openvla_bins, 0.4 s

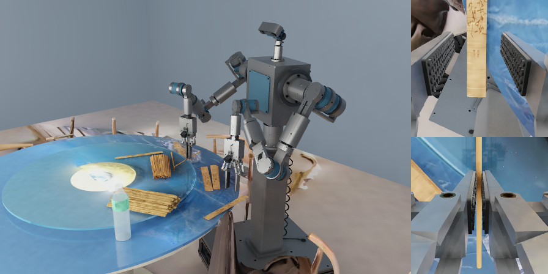R -88 100 2070, 1 94 35, -84 -18 51, 5. L 117 219 1723, -4 98 20, -72 -16 67, 44. Camera 850, 0 -94 -34

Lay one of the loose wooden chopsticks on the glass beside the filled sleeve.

128 118 125 128 128 128 3 128 128 128 128 128 128 126
